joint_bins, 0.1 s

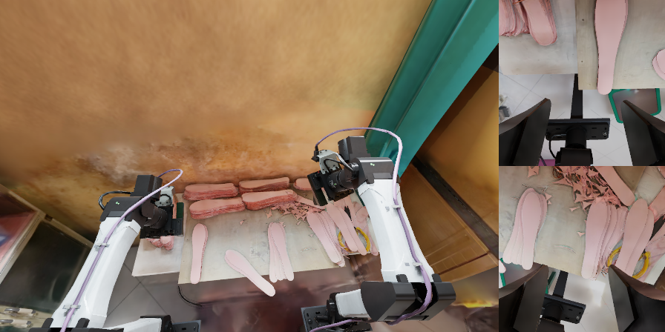R joints -5 84 98 -76 -13 -20, 302 -276 264, 47 18 -86, 32 -95 -2, 67. L joints -5 79 80 -71 0 -4, 261 247 196, 34 -3 -94, -3 -100 2, 77. Camera -52 -11 834, 68 -4 -74, -9 -100 -3

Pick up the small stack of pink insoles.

131 130 126 131 124 123 195 122 129 119 134 126 122 222
